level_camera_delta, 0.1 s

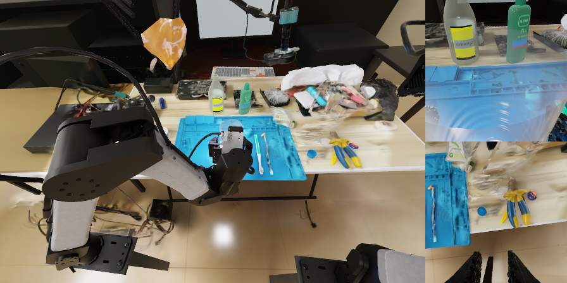R 358 198 270, 6 87 48, 99 0 -12, 23. L 39 434 364, 10 16 98, 99 3 -11, 84. Camera 511, -4 78 63, 100 5 0

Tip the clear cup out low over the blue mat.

R500500500500500500501 L500499502500500500492
